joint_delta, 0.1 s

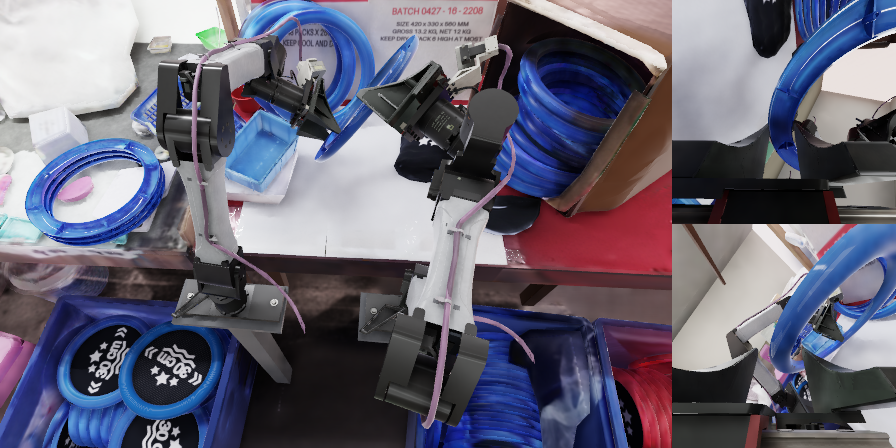R joints -14 40 34 22 -61 66, 229 -75 360, 66 74 13, 53 -33 -78, 71. L joints -5 114 90 -58 59 0, 350 13 169, 0 -86 -50, -17 -50 85, 38. Camera -260 -72 762, 53 8 -84, 10 -100 -3

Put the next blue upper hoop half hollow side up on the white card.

R413515501582416576499 L504508510493508501462
